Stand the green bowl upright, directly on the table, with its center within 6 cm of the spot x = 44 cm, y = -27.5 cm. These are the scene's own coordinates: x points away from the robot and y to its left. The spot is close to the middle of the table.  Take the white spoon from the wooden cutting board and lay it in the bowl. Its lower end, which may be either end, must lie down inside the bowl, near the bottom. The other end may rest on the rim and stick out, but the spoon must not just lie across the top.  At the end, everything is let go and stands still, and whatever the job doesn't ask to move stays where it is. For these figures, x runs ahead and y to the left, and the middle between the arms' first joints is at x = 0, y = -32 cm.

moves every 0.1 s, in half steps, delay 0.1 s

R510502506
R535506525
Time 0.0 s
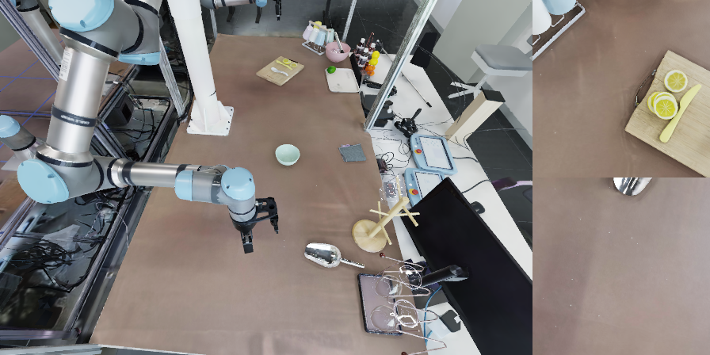C556 R481698313503600493517493402087 L521686729516599498486500401087

R574514554502500498500
R617524595506498496500
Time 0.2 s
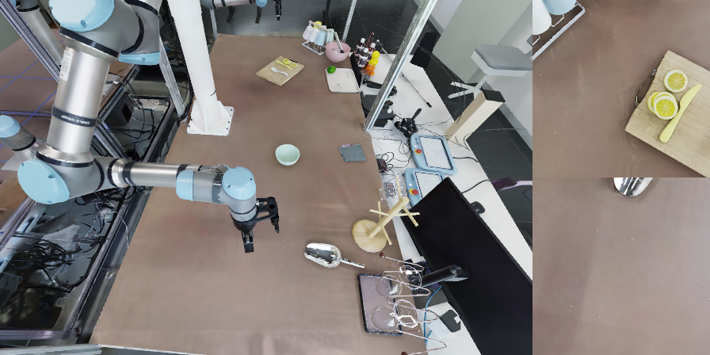C556 R482698314503600493516493402087 L521686729516599498486500401087

R654538644510498496500
R680552697514498496500
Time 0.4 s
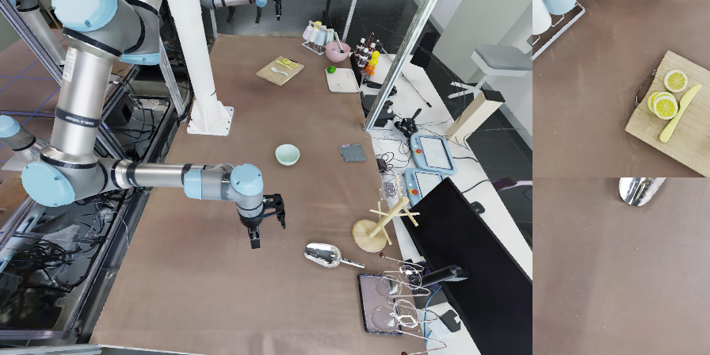C556 R491699321504600495517494402087 L521686729516599498486500401087

R645546668512498496500
R646556710516498498500
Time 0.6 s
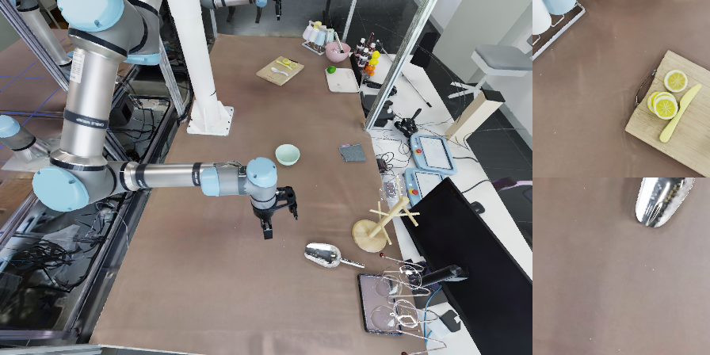C556 R502702332505600497517497402087 L521686729516599498486500401087

R641568750520498499500
R608556709516498502500
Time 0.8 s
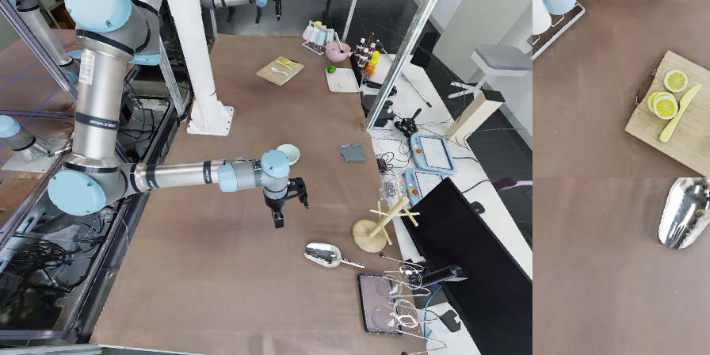C556 R508705340505600499517499402087 L521686729516599498486500401087

R603566753520498503500
R567550692516500504500
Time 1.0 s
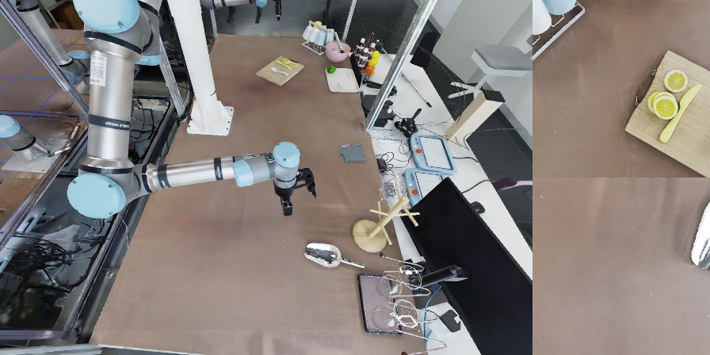C556 R515709355505600503518502402087 L521686729516599498486500401087

R563560734520500505500
R549566769524500509500
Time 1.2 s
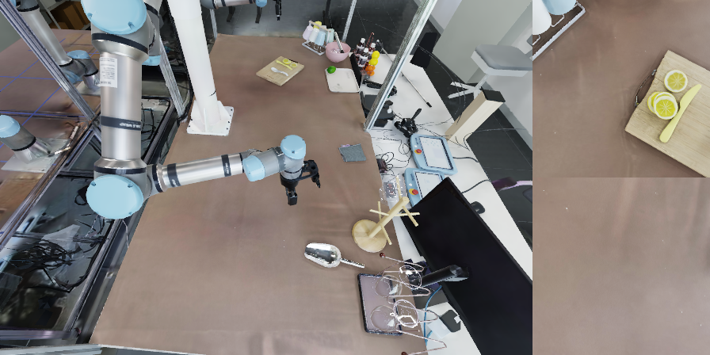C556 R520712368504600507518506402087 L521686729516599498486500401087

R534554723520500507500
R521556744522500511500
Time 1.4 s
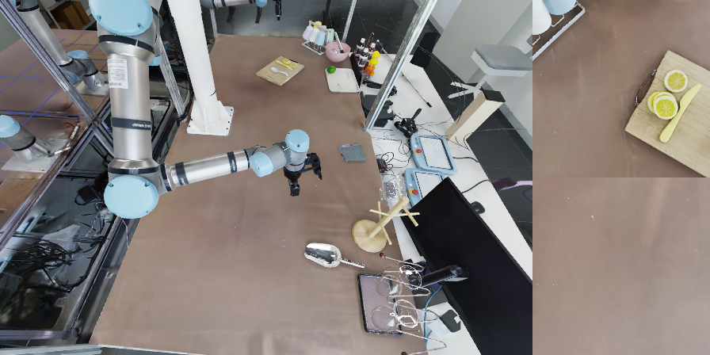C556 R524716382503599511518511402087 L521686729516599498486500401087

R507552740520500511500
R496548726520500513500
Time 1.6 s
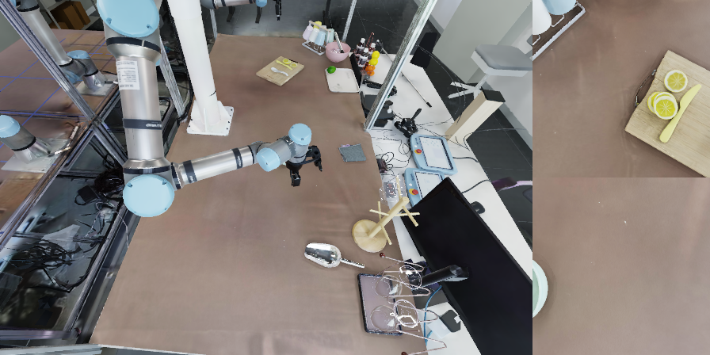C556 R525719396501599516518515403087 L521686729516599498486500401087

R491538686516500512500
R490526628512500508500
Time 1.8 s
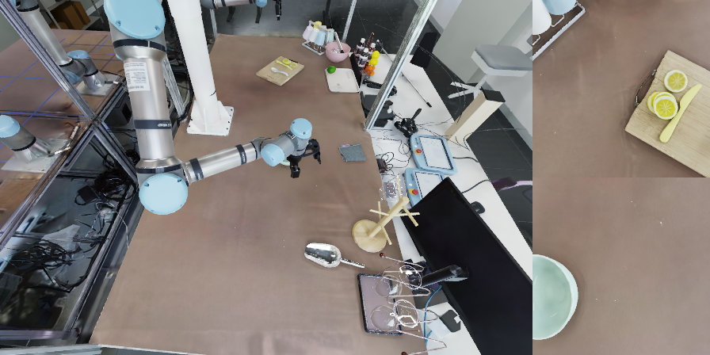C556 R526722410499598520517520403087 L521686729516599498486500401087

R492516578506500504500
R495508542
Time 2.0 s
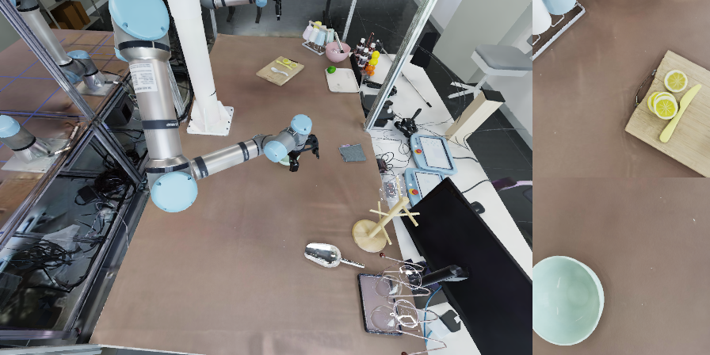C556 R525724419497597523517523404087 L521686729516599498486500401087

R497504520
R498502510
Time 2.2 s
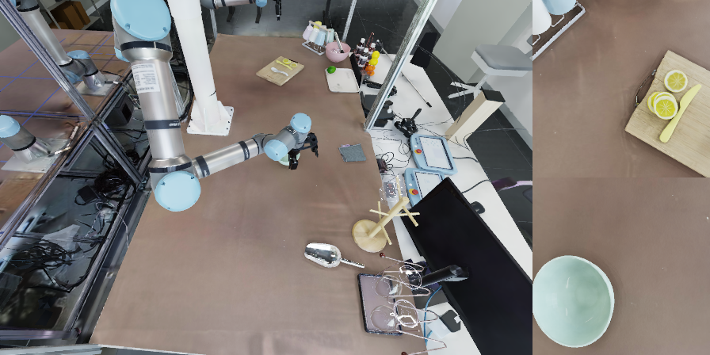C556 R525724422496597524516524404087 L521686729516599498486500401087

R500500506
hold
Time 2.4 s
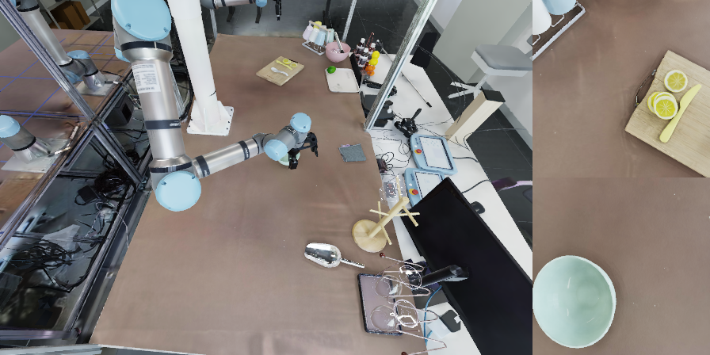C556 R524724423496597523516524404087 L521686729516599498486500401087

hold
hold
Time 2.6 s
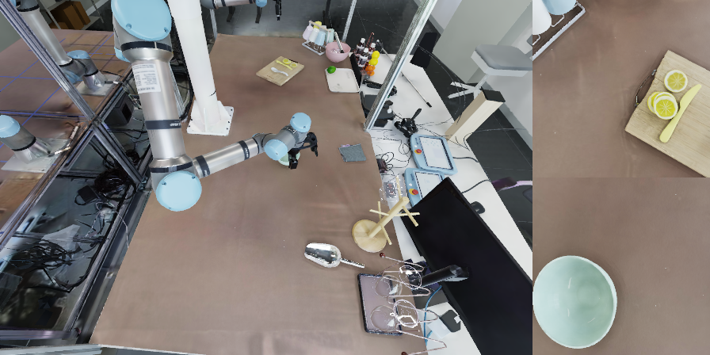C556 R525724423496597524516524404087 L521686729516599498486500401087

hold
hold
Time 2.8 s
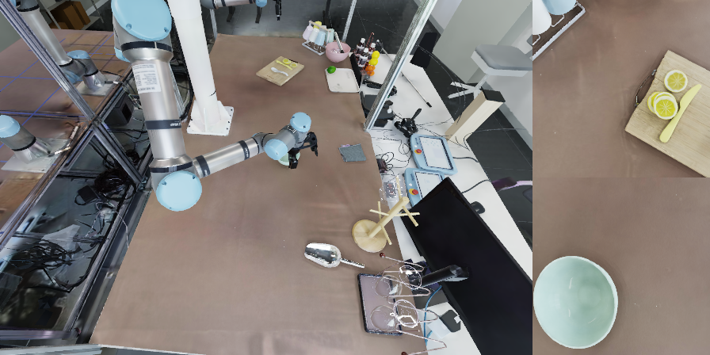C556 R525724423496597524517524404087 L521686729516599498486500401087

R504514504
R517550524504500502500
R527594547506500502500
R534632569508500502500
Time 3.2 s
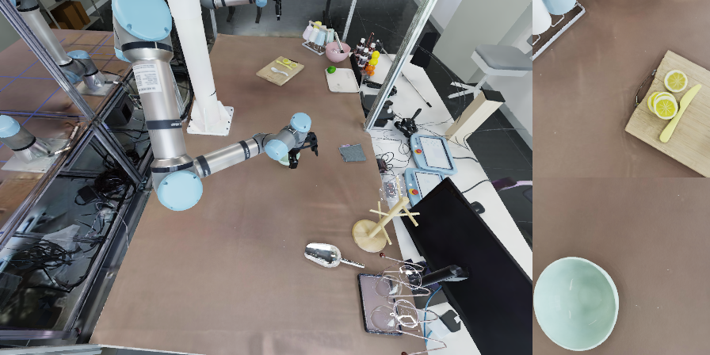C556 R525726424496597524517524404087 L521686729516599498486500401087

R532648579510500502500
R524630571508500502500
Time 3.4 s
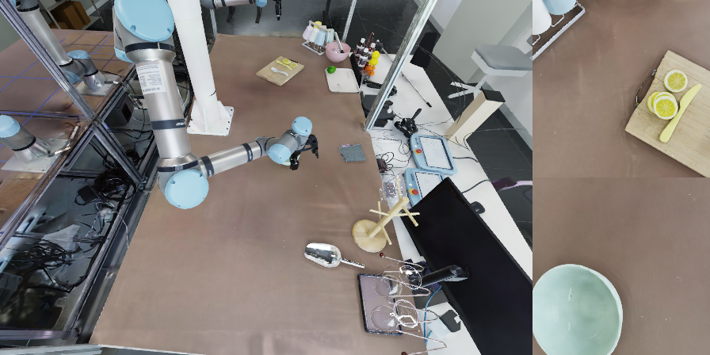C556 R527733428496597526517526405087 L521686729516599498486500401087

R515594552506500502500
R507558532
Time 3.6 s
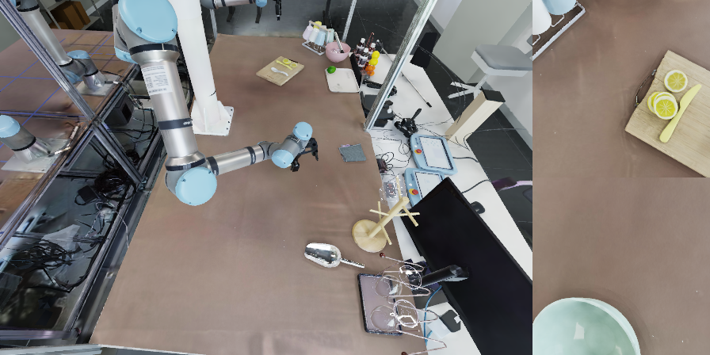C556 R529742433496596528517528405087 L521686729516599498486500401087

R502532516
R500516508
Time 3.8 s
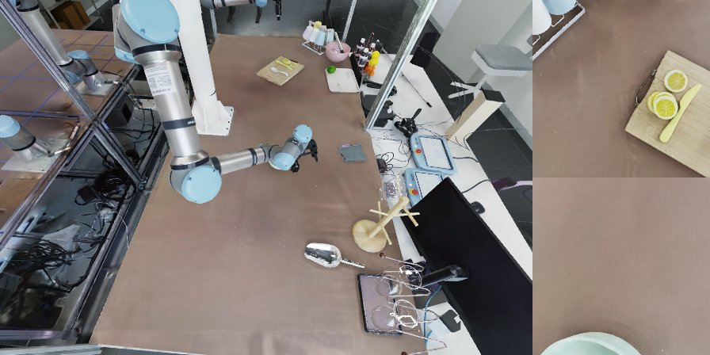C556 R530746435495596528517529406087 L521686729516599498486500401087

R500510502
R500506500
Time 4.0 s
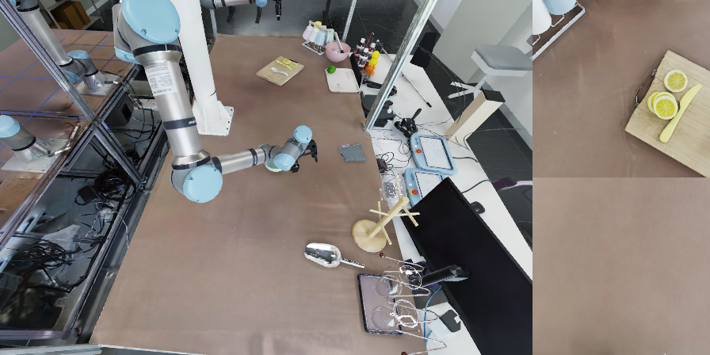C556 R530747436495596529517529406087 L521686729516599498486500401087

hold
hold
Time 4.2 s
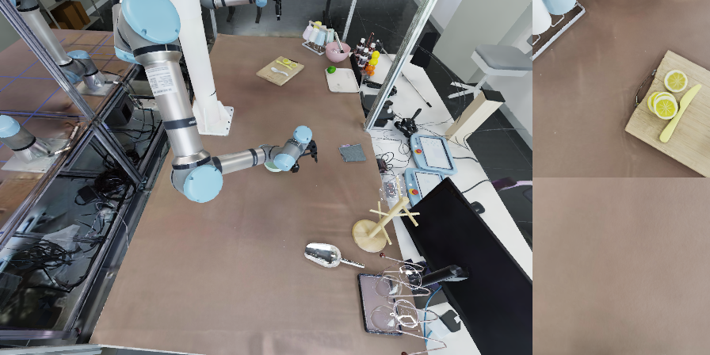C556 R530747436495596529517529406087 L521686729516599498486500401087

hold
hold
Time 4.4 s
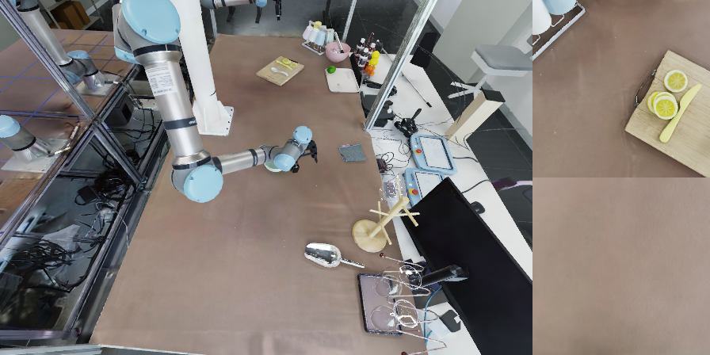C556 R530747436495596529516529406087 L521686729516599498486500401087

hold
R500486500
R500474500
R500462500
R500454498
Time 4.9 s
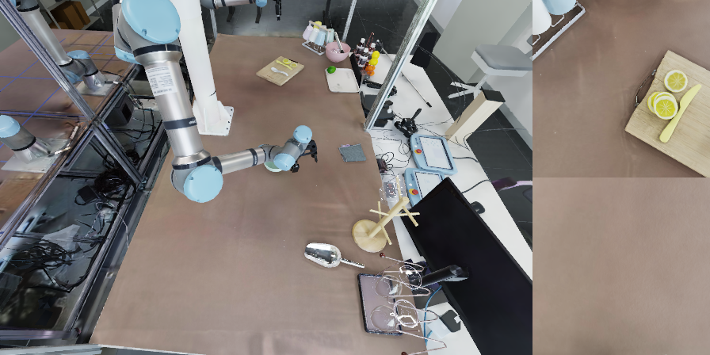C556 R530746436495596529516529406087 L521686729516599498486500401087

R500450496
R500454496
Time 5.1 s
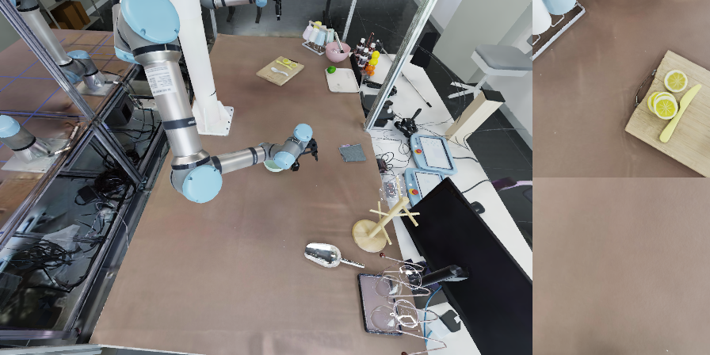C556 R530744436495596529516529406087 L521686729516599498486500401087

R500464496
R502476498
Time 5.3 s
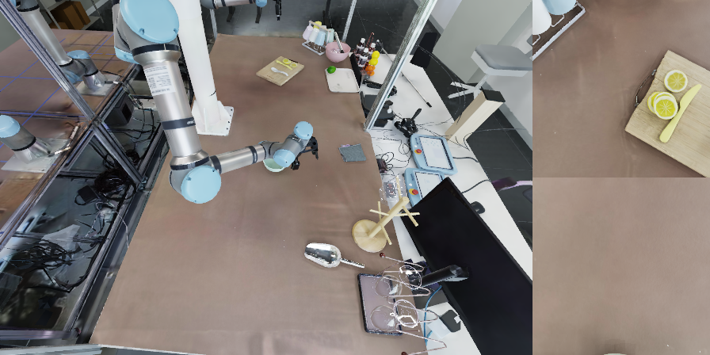C556 R530741436495596529516529406087 L521686729516599498486500401087

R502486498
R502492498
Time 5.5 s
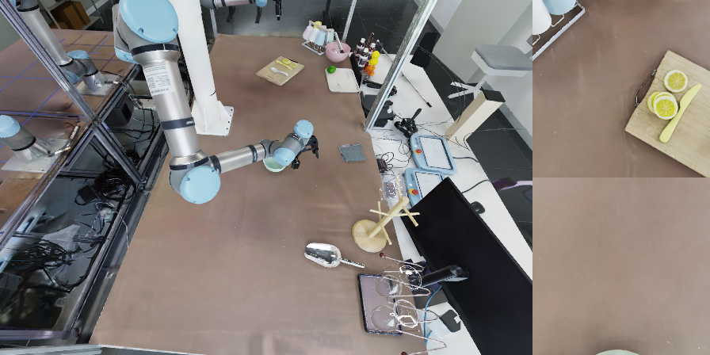C556 R530740436495596529516529406087 L521686729516599498486500401087

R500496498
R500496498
